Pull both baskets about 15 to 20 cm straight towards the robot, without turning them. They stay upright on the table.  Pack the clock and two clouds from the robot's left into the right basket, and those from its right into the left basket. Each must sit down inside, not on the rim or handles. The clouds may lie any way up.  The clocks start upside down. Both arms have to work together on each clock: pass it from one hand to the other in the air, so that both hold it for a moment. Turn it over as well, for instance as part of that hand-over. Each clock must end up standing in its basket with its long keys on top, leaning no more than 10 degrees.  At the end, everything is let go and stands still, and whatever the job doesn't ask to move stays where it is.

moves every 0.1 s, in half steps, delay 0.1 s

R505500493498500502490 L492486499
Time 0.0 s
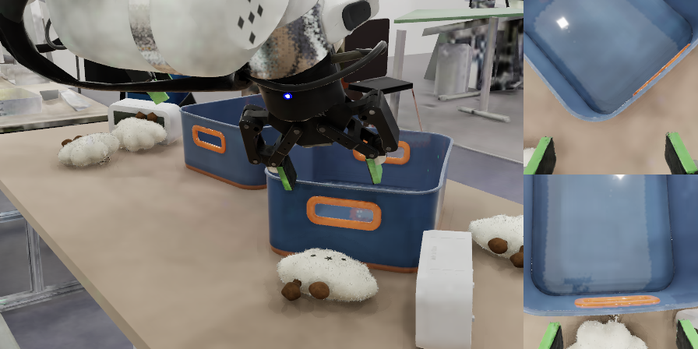C518 R520559422530586541594482470083e443446318 L464554517553584511504510401083e331447490

R510498485493500505490 L484472496500502500500
R523496471489500508491 L485470492505514509460
R528492464486500512500 L492478487508528515460
R531494456484500514500 L512494490507532519461
R531494458482498513500 L522504491505534519471
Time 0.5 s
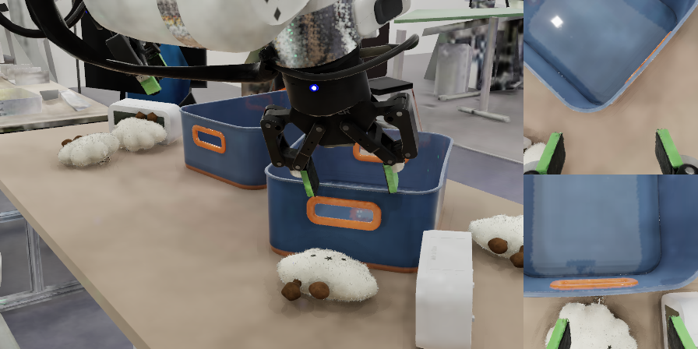C518 R525558416524591533594485471073e444446317 L462549515548587507490514401065e327447490

R530492460482498513500 L524512491506534517481
R533494458482500513500 L526510490504534517490
R533496458482500513500 L522508491504536517500
R533494458482498513500 L522508491504536517500
R533494458484498512500 L524508491502534512500
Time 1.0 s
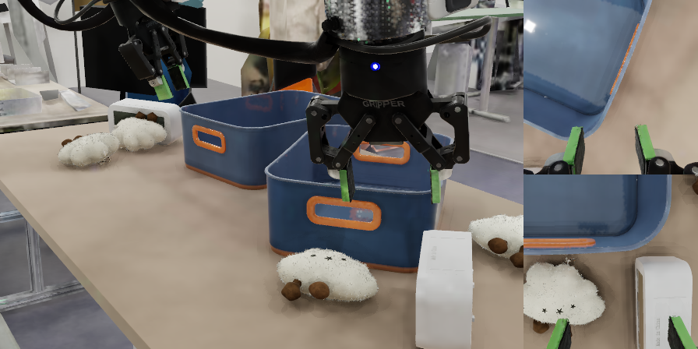C518 R531557406514597519596492473073e446446317 L466551513536593500460515409041e335447494

R532494462484500510500 L520508491500532512500
R520498475489500506500 L515504494499522508500
R515498482491500507500 L513502496499518508500
R513498482493500507500 L509502493499516506500
R517496478493500507500 L509504495499514506500
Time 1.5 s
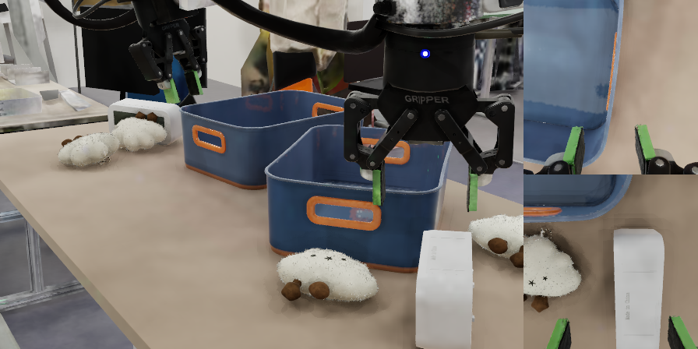C518 R538556397505600507596497474073e450446321 L471553512526596493437511423041e345447495

R515496484493500505500 L511504496499512504500
R510498487493500503500 L507504497499512504500
R505500493 L504500499500508502500
R507500491498500502500 L505500497500506502500
R508498489495500503500 L505502495498508502500
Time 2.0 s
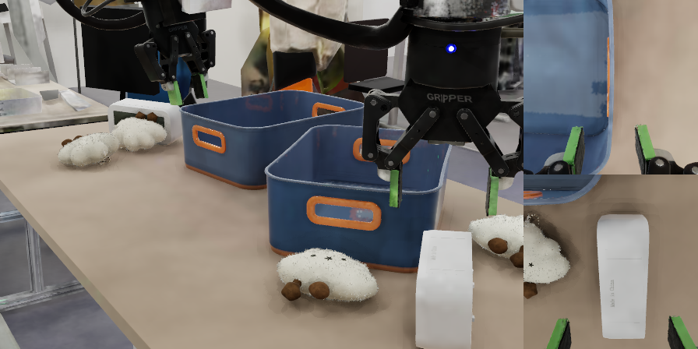C518 R540556394502600503596499474073e452446322 L472554511522597491430509430041e349448495

R512498486493498505500 L507502497497510504500
R509498493 L506502499500506502500
hold
hold
hold
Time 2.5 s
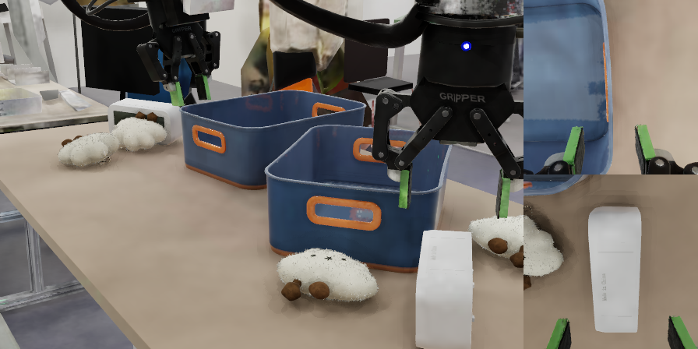C518 R542556392499600500597501474073e454447324 L473554510520597489426508434041e351448495

hold
R498510500 L500504500
R498520500 L500508500
R500540502 L502520498500498500500
R502548502 L507528497
R501536504 L507524495
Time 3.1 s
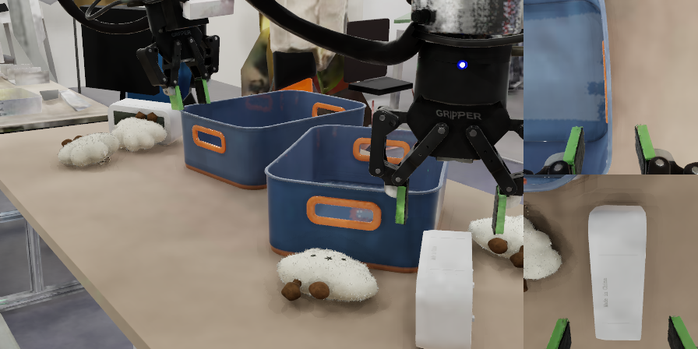C518 R542561392499600500597501474073e455447325 L473556511520597490426508433041e351448495

R501526504 L507518495
R501522504 L505512497
R502528502 L505516497
R502524502 L507514497
R502514502 L505510497
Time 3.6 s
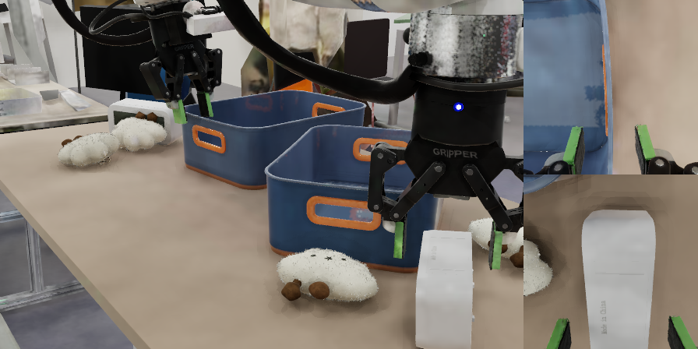C518 R542568392499600499597501475073e458447328 L474561510520598490426508433041e355449495

R502514502 L505508497
R502518502 L503508496
R502518502 L503508496
R500512502 L503506496
R502506502502500498460 L505504497498500500460
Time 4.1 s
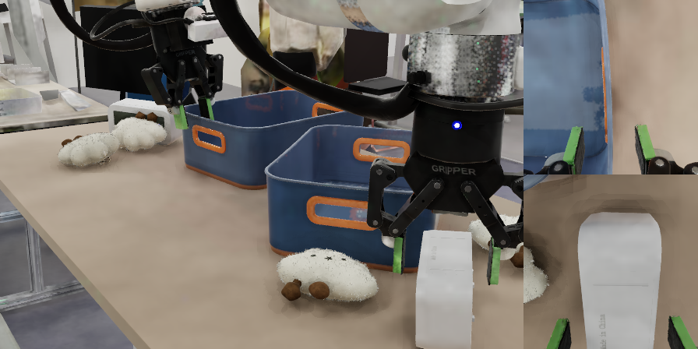C518 R542571392499600500597501475073e459448329 L474563510520598490426508433041e356449495

R502504502502500498460 L502502498498500500460
R500502502502500500460 L502502498498500500461
R500500500500502500460 L502500500500500500471
R500498502500502500460 L502500498500502500481
R500500500500500500460 L502502500500502500490
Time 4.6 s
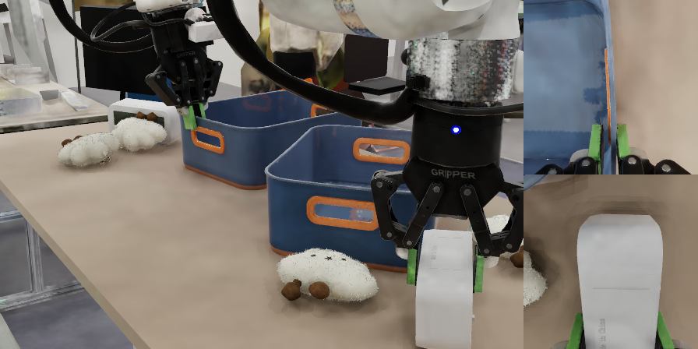C518 R542572392500600500597500474048e459448329 L475563509520597489426508433007e356449495

R500500500500500500460
R500500500500500500460
hold
L487500492
L474498484
L450498468
L437496462
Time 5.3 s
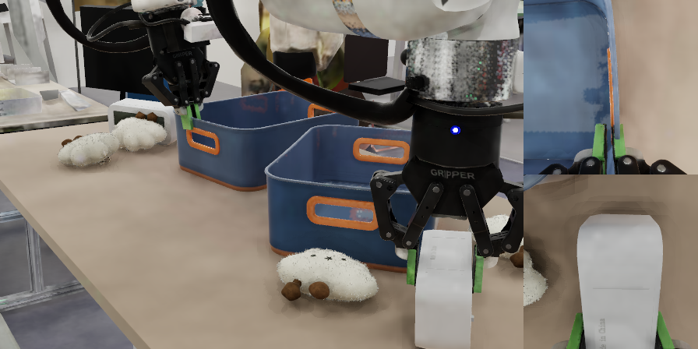C518 R542572392500600500597500474047e459448329 L472563507520597489426507433004e353449495

L433498462
L437498464
L441496465
L439498462
L439498464
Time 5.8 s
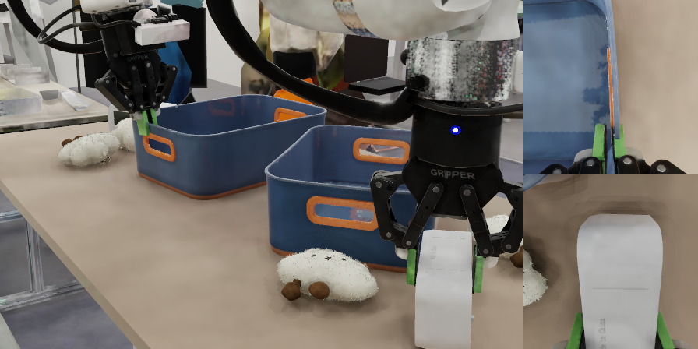C518 R542572392500600500597500474047e459448329 L456563498519597489426507433004e339447494

L442498467
L463498478
L470498481
L474498484
L468498481
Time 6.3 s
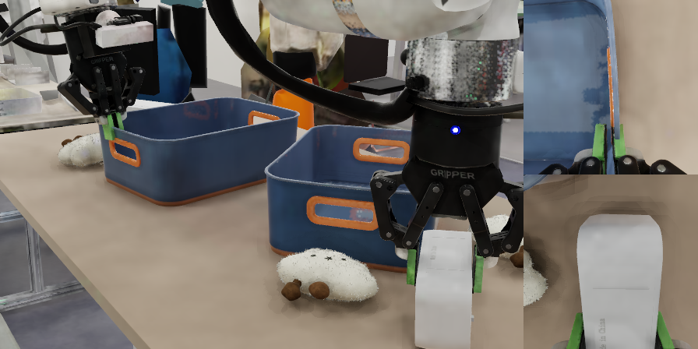C518 R542572392500600500597500474047e459448329 L446563491520597489426507433004e327447494

L472498486
L481498491
L485498492
L483498491
L483498491
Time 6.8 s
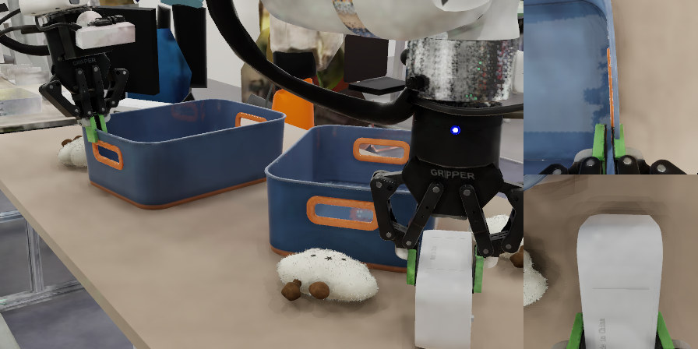C518 R542572392500600500597500474047e459448329 L441563488520597489426508433004e321448494

L483498491
L485498492
L489498494
L492496499500498500530
L496496501500498500530
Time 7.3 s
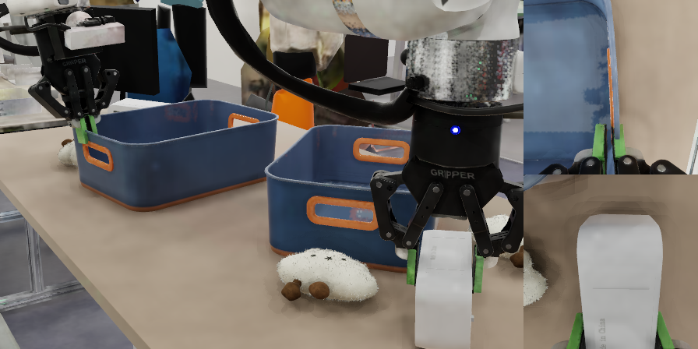C518 R542572392500600500597500474047e459448329 L438563486520597489426507433004e318449494

L498496502500500500528
L498498502502500500519
L498498502502500500510
hold
hold
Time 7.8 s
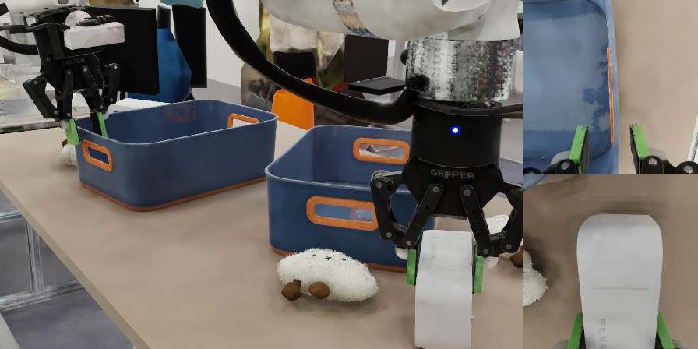C518 R542572392500600500597500474047e459448329 L438563486520597489426508433033e318449494

hold
hold
R500484500 L498488500
R500468500 L498474502
R499432504502500502490 L511452496494498497500
R497410508504500503490 L524440491490496497500
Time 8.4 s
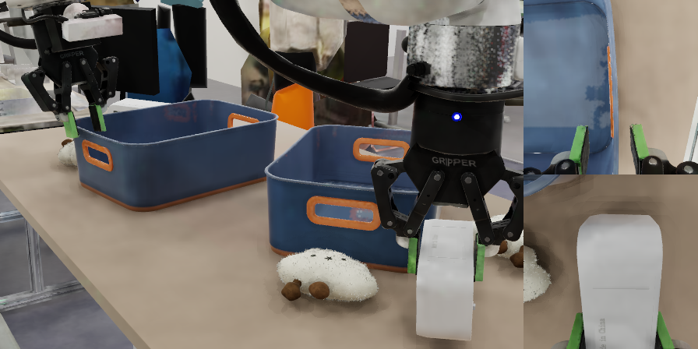C518 R542568392500600501597500474047e458447328 L438559486520597489427508432033e316449494

R493410519507500505490 L535454483486498496540
R488428525511498508490 L537470481486498496540
R490450525511498510490 L535484483488498496537
R491452533515498510490 L543478480487496494528
R488450543518496513490 L550470475483496491519
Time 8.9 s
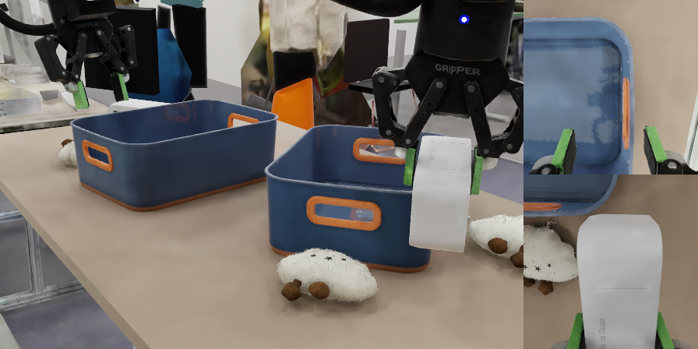C518 R540549398495599509596507475047e453446322 L446549483525595481429504429059e317449495

R481458556522496515490 L554470474477494490510
R481466556524496516490 L552474475473492490500
R482478564528496516490 L550472477470492487500
R480484566528496518490 L548474479468492487500
R478488565530496519490 L546476479465492489500
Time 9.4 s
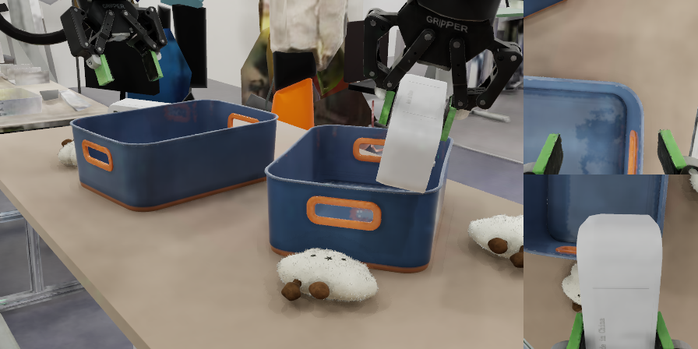C518 R536540410483595527595523480047e454446323 L457542478534587465434496425073e323448498

R476490565532498519490 L545478481465494489500
R469488560534498519490 L543478482465494489500
R465490557534496519490 L539480484465494489500
R459490555534496519490 L537480483467494491500
R458490550534498519490 L537480483465494491500
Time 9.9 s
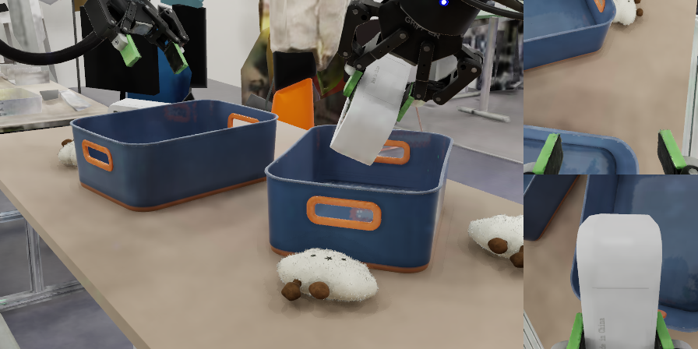C518 R527536428465578552589545493047e457447326 L468535472545567441438476425073e329448503

R453488543535498519490 L537480485465494491500
R452486539536498518490 L535482485465496491500
R450488535536498518490 L534484487465498493500
R448488535534498517490 L536482487465498493500
R445488532535498519490 L534484489465498493500
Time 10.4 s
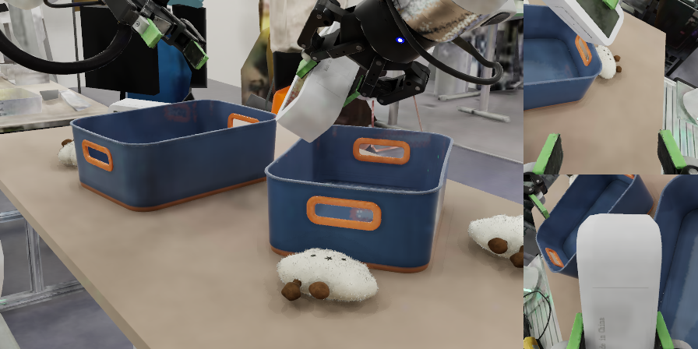C518 R514533438453551571580558511047e458447327 L476529468551543426439457433073e338448503

R445488530536500518490 L532482487467498493500
R446490524536500518490 L532484491467498493500
R452490521530500515490 L529486492470498496500
R467492515521500511490 L521492495478500497500
R476494513517502509490 L517494494484500496500
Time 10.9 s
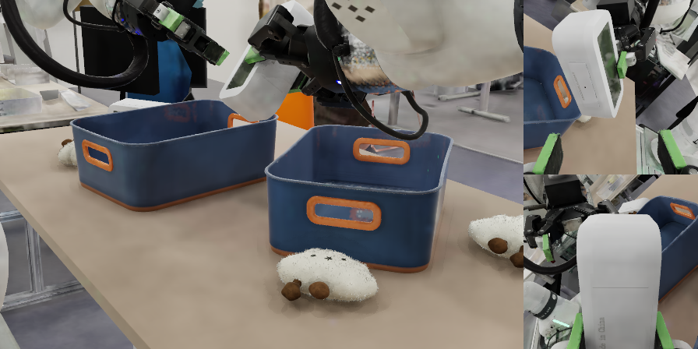C518 R500530445446522581571564530047e458448329 L482525466554517417438442447073e349448499

R474492508517500509490 L515492496484500496500
R474496508515500508490 L515496496486500498500
R483498508511500506490 L514498500490500499500
R487496508510502503490 L512496502492500499500
R491498505508502503490 L508498501494500499500
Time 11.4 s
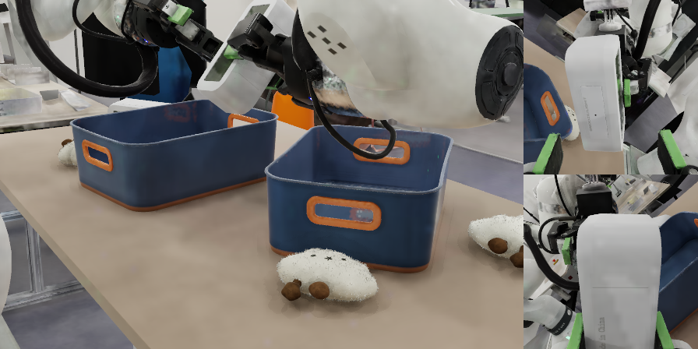C518 R495529447445508583566565538047e459448330 L485523464553506416436438455073e355449496

R491500503506500503490 L508498499494500499500
R489496504508500503490 L508498499492498499500
R487496506510500503490 L508498499492500499500
R489500504508502503490 L508502501
R496502501 L506500503
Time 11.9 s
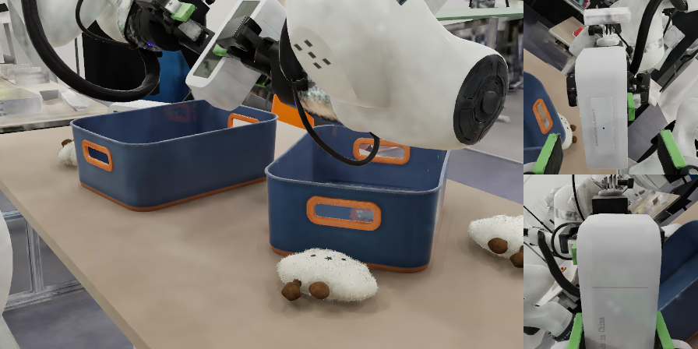C518 R491528448445502583564564542047e460448331 L486522464553501415435435459073e358450495

L506500503
hold
hold
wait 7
L508502487
L518502476
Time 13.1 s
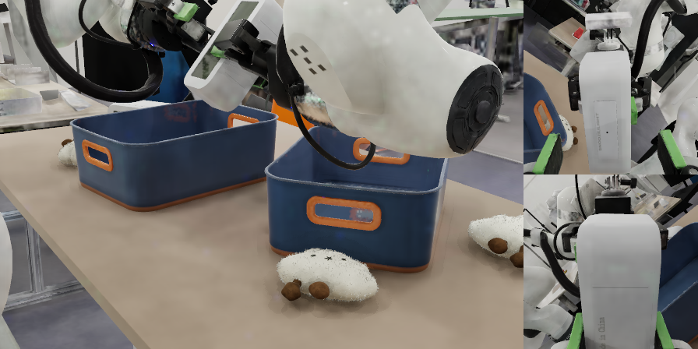C518 R491528448445501584564564542047e460448332 L487522464553500415435435459073e360450494

L525502467
L523500469
L518500476
L513500480
L512500486498500500500
